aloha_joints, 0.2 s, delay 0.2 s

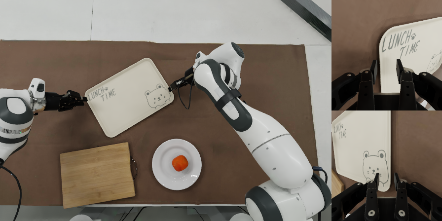R joints 11 50 8 -67 35 113 -27, 687 -52 39, -18 61 -78, 41 -67 -62, 36. L joints 5 19 -1 -115 -51 127 15, 619 370 44, 16 -61 -77, 41 -67 62, 35. Camera 448 0 872, 16 -2 -99, 0 -100 2
[0.090, 0.336, -0.010, -2.009, -0.897, 2.209, 0.255, 0.40, 0.185, 0.877, 0.140, -1.175, 0.615, 1.968, -0.466, 0.41]

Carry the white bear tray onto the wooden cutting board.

[0.090, 0.350, -0.012, -2.006, -0.904, 2.219, 0.265, 0.39, 0.186, 0.883, 0.140, -1.183, 0.620, 1.985, -0.468, 0.35]
